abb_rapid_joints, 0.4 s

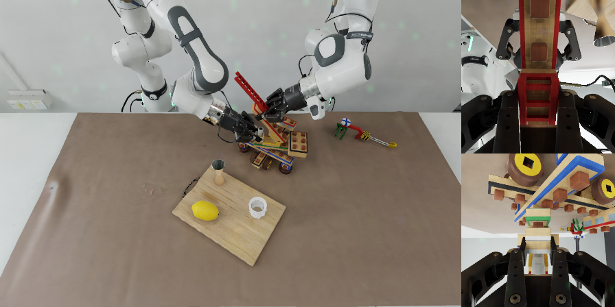R joints 28 2 14 -134 105 148 49, 409 65 138, 15 84 -52, -99 16 -1, 32. L joints -44 -15 16 -134 -55 122 -76, 406 57 251, -12 -77 -63, 99 -16 0, 32. Camera 1043 -50 897, -59 1 -81, 1 100 1
T_ROB_R: MoveAbsJ [27.7,2.0,14.5,-134.1,105.1,147.9,49.4], vmax, fine, tool0;
T_ROB_R: g_MoveTo 31.7;
T_ROB_L: MoveAbsJ [-44.4,-14.7,16.2,-133.6,-55.0,122.2,-76.2], vmax, fine, tool0;
T_ROB_L: g_MoveTo 32.2;

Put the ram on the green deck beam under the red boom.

T_ROB_R: MoveAbsJ [27.7,2.8,14.5,-134.5,105.4,148.2,48.7], vmax, fine, tool0;
T_ROB_R: g_MoveTo 0.0;
T_ROB_L: g_MoveTo 0.4;
